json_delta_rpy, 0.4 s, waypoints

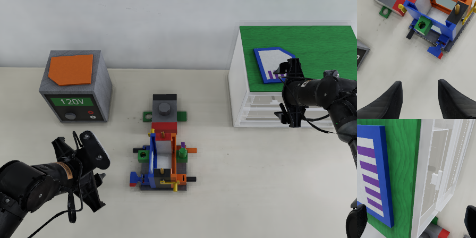R 450 -260 247, 57 16 -80, -81 -7 -59, 99. L 229 191 258, 45 -20 -87, -77 -58 -27, 36. Camera 4 4 865, 51 0 -86, 1 -100 0

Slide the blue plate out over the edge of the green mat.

{"right": {"position": {"x": 18.9, "y": -7.8, "z": -3.3}, "rotation": {"roll": -3.2, "pitch": -3.1, "yaw": -0.1}, "grip": 1.00}, "left": {"position": {"x": -2.5, "y": 0.8, "z": -2.1}, "rotation": {"roll": 0.5, "pitch": 0.5, "yaw": -0.5}}}
